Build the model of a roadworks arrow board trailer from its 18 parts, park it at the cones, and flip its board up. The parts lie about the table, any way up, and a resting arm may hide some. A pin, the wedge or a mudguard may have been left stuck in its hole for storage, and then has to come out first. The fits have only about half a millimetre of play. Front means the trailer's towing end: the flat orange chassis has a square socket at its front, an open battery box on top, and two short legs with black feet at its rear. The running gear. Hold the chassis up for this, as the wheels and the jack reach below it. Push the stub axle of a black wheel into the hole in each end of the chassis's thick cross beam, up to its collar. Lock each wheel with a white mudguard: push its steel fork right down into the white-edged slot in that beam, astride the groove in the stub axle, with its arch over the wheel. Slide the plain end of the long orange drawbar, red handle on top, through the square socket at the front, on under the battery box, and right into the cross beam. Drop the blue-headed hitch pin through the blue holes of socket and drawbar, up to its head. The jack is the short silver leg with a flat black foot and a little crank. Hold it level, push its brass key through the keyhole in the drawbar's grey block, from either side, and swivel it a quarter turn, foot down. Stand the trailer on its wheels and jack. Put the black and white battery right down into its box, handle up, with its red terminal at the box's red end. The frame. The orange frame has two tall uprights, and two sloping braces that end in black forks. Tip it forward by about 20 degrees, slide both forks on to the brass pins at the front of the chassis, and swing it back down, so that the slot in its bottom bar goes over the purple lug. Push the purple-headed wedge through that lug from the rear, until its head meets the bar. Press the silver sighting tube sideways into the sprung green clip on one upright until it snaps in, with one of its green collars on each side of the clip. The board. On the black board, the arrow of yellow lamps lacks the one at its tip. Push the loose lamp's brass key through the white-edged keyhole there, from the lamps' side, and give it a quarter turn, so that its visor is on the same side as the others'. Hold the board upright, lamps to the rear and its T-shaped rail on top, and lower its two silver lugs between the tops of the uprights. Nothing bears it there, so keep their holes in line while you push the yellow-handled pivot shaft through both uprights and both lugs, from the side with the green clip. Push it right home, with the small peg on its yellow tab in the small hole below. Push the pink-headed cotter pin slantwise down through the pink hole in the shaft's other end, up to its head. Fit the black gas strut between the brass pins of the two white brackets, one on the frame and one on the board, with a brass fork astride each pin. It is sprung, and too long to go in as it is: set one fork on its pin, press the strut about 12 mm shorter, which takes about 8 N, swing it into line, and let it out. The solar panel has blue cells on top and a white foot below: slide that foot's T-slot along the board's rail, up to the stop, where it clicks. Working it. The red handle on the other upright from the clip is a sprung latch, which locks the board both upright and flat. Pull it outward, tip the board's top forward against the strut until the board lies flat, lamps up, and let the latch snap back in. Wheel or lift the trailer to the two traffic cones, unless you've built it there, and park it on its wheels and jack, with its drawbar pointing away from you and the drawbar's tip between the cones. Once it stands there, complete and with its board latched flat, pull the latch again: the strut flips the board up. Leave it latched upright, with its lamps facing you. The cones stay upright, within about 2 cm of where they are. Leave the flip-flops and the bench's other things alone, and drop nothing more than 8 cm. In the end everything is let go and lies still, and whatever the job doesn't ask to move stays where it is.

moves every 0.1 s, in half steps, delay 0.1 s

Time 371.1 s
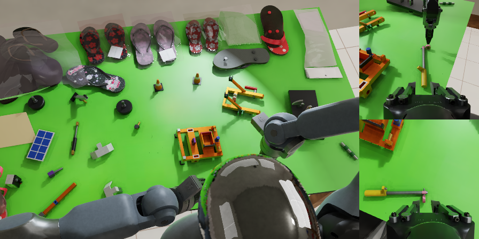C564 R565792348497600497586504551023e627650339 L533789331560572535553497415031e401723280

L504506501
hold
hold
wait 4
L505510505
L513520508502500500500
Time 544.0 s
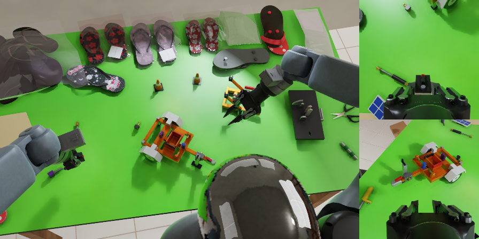C564 R541771384437574478458492591028e634671337 L421774354506596528542523412032e387652262

R536510513497514504500 L545492510506494487490
R544512516497518507500 L561490513509490483490
R559518521497524507500 L573488514512490482490e498508500
R538514513497516504500 L548494507506494487490e503490507
R534512512497516504500 L544494506504494489490
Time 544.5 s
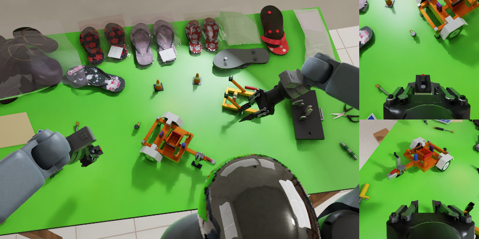C564 R550773388431571486472492596028e641674331 L434771357515592536551523417032e386656260

R541512518497520506500 L558490515509490483490
R557520521495524505500 L575488514512490480490
R536514513497514504500 L546496504506494489490
R536516513497514504500 L546494504506496489490e502494513
R541516518497520506500 L561490513509490483490e503496519
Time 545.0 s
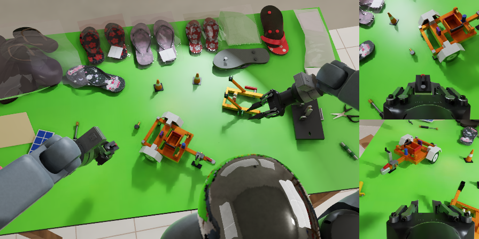C564 R558775392426567495487493599028e644676326 L447768361523586545561523424032e386658262

R557522521497524506500 L573492512508490479490
R551522520497524507500 L575492512510490479490
R549524521495526507500 L571492513512490480490
R549524519495524505500 L574492508510490479490
R545524519497524506500e503500494 L571494511510488479490
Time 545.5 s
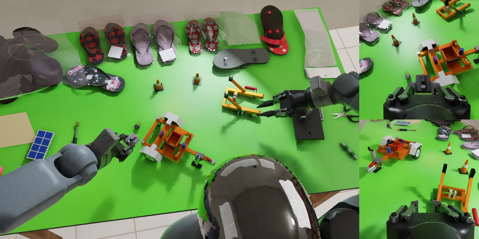C564 R569780398422561509509496600028e647678323 L464765366533576556572518433032e386660268

R539526519497524507500e500500500 L575494512510490479490
R535526519495522505500 L568498508508490481490e503528539
R513528519497516504500 L568498508510490479490e503538541
R495532513497512504500 L572500509510488478490
R488528510497510504500 L562504505508490481490
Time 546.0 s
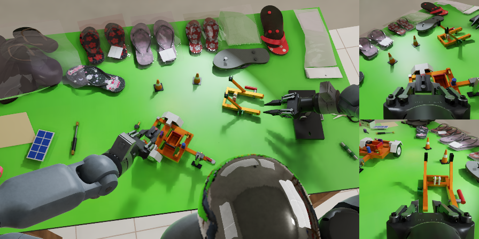C564 R573786403421557522526499597028e647679323 L482763370539562568582510444032e388666279

R495516503e488494518 L558508507510490481490
R500506500e489486516 L550512507510490481490
L544514504505492483490e511550537
L527510507504492489490e508540522
L514516503503496494490
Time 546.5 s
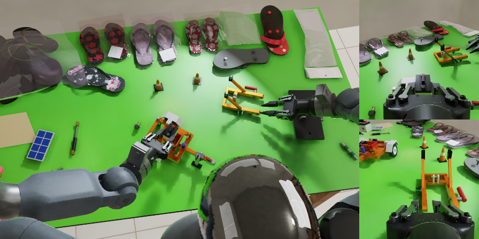C564 R572788403421557523528500596028e645679326 L494764372541551575587502451032e391674291

L506522499
L500524502
L500520500
Re494492509 L498518500
Re494490509 L500516500
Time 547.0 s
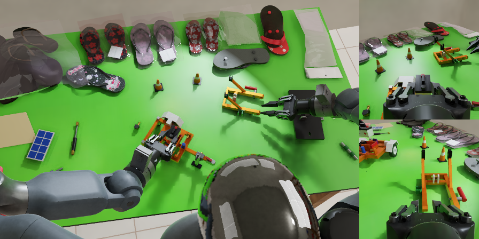C564 R573788403421556524529500596028e645679326 L495768372542550576587501451032e392678294

L500516500500498498490
L500514500
L498516498
L498508500
L498506498
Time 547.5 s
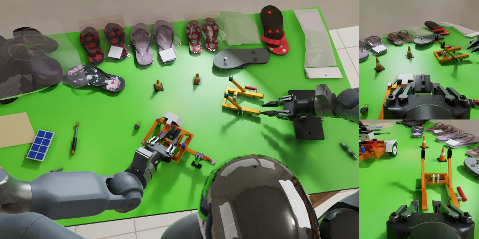C564 R573788403421557523529500596028e644678327 L495771373542550576587501451032e393680295

hold
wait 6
L500506500
L500510500
L498512500
L498512500
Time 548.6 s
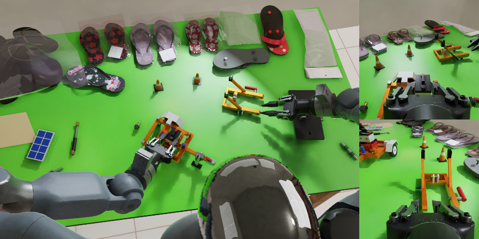C564 R573788403421557523529500596028e644678327 L495773372542550576588501452032e393681296

L498508500
L498508498
L500508500
L500512500
L500512500
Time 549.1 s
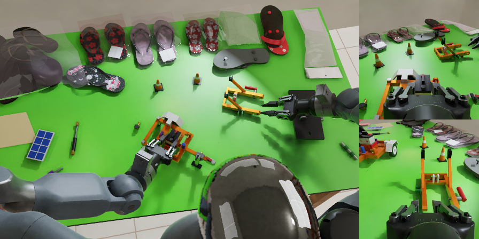C564 R573788403421557523529500596028e644678327 L495775372542550576588501452032e394682296

L500508500
hold
hold
hold
L500506500
L500512500
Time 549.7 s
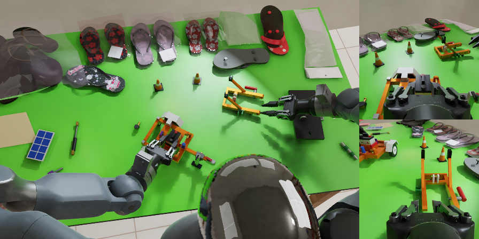C564 R573788403421557523529500596028e644678327 L495776372542550576588501452032e394683297

L500508500
L500508500
L500510500
L500510500502500502490
L500510500
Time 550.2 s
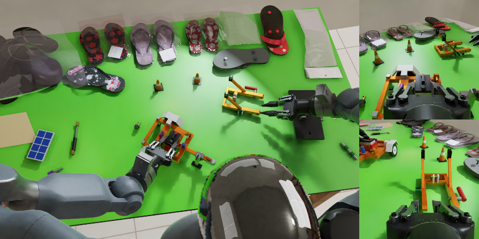C564 R573788403421557523529500596028e644678327 L495779372541549576588502452032e395684298

L500512500
L500510500
L500506500
hold
hold
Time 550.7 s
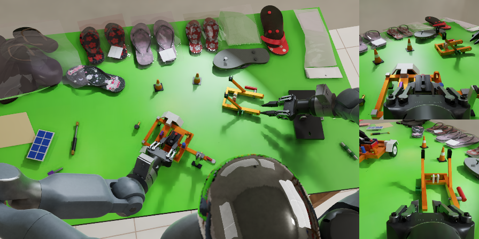C564 R573788403421557523529500596028e644678327 L495780373541549577588502452032e396685299

L498504500
L498504500
L498504500
L498504500
L498504500
L498504500
L498504500
L498504500
L498504500
L498504500
L498504500500500500519
L498504500500500500519
L498504498498500500516
L500504498498500500505
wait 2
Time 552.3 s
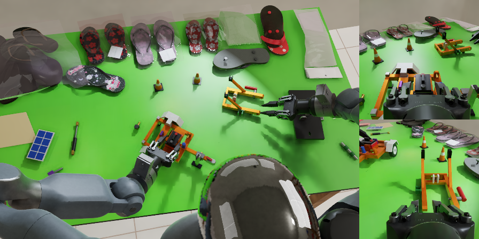C564 R573788403421557523529500596028e643678328 L495781372541549577588501452050e395685298

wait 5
R487510504 L497494495
R472522509 L494488489
R462528505 L491478482
R466528506 L490476476
R466526508 L491472474
R466526508 L491472474
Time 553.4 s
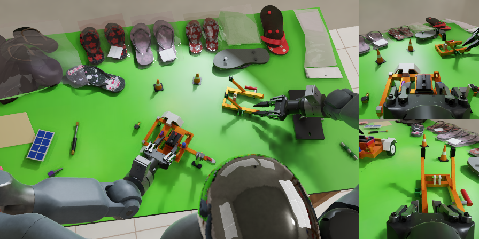C564 R564793406421557524529500596028e639681333 L492776368541549577588501452050e393683294

R477520506 L495482485
R487514502e480500519 L501494494
R496508501500500500472e487496514
R498502500500498498472
R502500500500500498483
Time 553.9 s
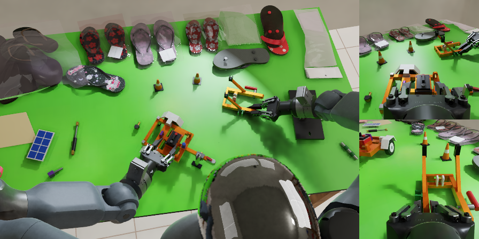C564 R561796407421557523528500596012e635682337 L491774367541549577588501452050e391681291

R502500500500500500489
R500500498500500500489
R500500498500500500489
R500492498
R500484498
R500474500
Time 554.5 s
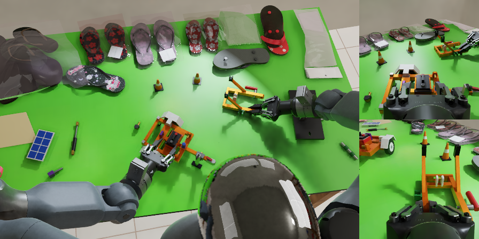C564 R561795407421557523528500596012e636681336 L491774367541549577588501452050e391681291

R498472502
R498474500
R498480498
R498482500
R498484500
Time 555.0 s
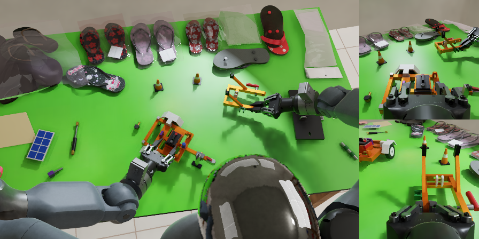C564 R561791407421557523528500596012e638678334 L491774367541549577588501452050e391681291

R498484500
R498484498
R498484500
R498490500
R498494500
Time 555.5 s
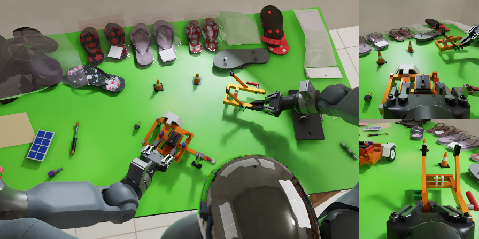C564 R561788407421557523528500596012e638677333 L491774367541549577588501452050e391681290

R500496498
R500496500
R500496500
R498496500
R498496500
R498496500
R498496500
R498496500
R500496502
R500496502
R500496502
R496486499511490496490 L482488478500502502480
R490474498524480490490 L465476457497502504480
R484470499526480493490 L446482460493502505486
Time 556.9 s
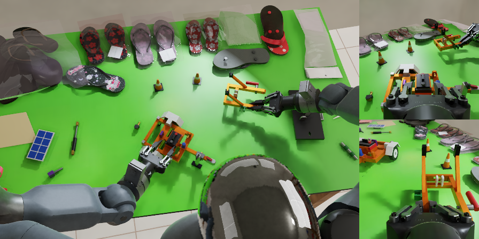C564 R560786406422558522521491597012e639675333 L487772362541551576587502451033e389679282

R482474497520484493490 L440486471491506506500
R485480495518486493490 L430492481490506508500e479488372
R482478497520486493490 L432492485493504507500e487502372
R479478494520484493490e510494488 L427494488493504507500
R477476494518484493490e511496486 L425496490492504509500
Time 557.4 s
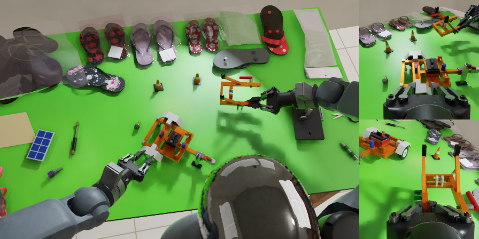C564 R556781405423560521504472596012e640671332 L472771354543560567583502444030e384676254

R476474498517486495490 L422498494492502509500
R474476495520486493490 L424498494493504507500
R474474495520486493490 L421498498495504507500
R473476491517486495490 L419502497494504509500
R475478493520486493490 L420502495492504509500
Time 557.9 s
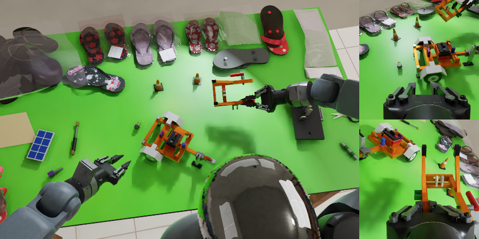C564 R550775404424562521489456589012e641669330 L454772351543568559579504439030e386679234

R475478493520484493490 L419502497492502509500
R471476493518484493490 L419504499492502509500e505496485
R471476493518486493490 L421506496492504509500e501490494
R469476492520484493490e503498494 L420510491490504508500
R469476492520484493490 L420510491490504508500
